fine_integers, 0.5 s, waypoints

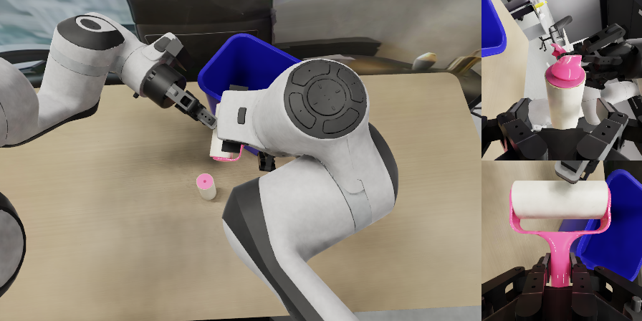R 436 -91 330, 36 7 -93, 93 -16 34, 21. L 463 -4 318, -62 -77 -14, -33 10 94, 85. Camera 174 -38 862, 37 -1 -93, -3 -100 0
43584,-9069,32954,22070,19061,4740,2114,46338,-414,31840,15065,-8301,-2655,8481

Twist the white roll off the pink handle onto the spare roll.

43615,-9068,32939,22045,19070,4715,32,45322,-974,31942,15471,-8156,-2659,8489
